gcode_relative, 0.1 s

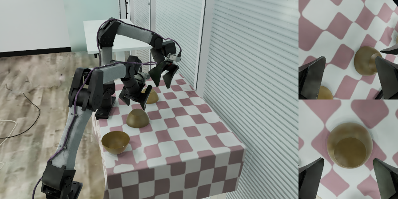R 180 215 98, 22 48 -85, 92 -40 1, 86. L 305 315 163, 40 -70 -58, -58 -69 43, 86. Camera 336 -804 725, -8 86 -50, 100 9 0

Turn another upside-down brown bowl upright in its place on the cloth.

T1 G91 G1 X0.8 Y0.5 Z-4.3 A0.0 B0.0 C0.0 S86.7
T2 G91 G1 X0.0 Y0.0 Z0.0 A0.0 B0.0 C0.0 S87.0
